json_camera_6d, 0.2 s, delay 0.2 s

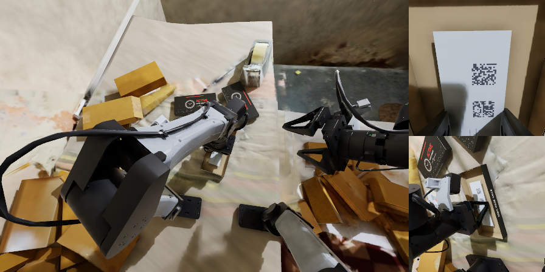R 230 10 356, -49 -7 87, 60 70 39, 98. L 56 49 558, 9 38 92, 94 27 -21, 41. Camera 565, -8 -36 -93
{"right": {"position": [0.230, 0.010, 0.356], "rotation": [0.636, -0.712, 0.299, 0.598, 0.699, 0.393], "gripper": 0.098}, "left": {"position": [0.056, 0.049, 0.558], "rotation": [0.329, -0.883, 0.336, 0.940, 0.270, -0.210], "gripper": 0.041}}

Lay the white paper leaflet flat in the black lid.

{"right": {"position": [0.230, 0.011, 0.357], "rotation": [0.637, -0.709, 0.302, 0.597, 0.701, 0.389], "gripper": 0.098}, "left": {"position": [0.056, 0.049, 0.558], "rotation": [0.329, -0.883, 0.335, 0.939, 0.271, -0.210], "gripper": 0.055}}
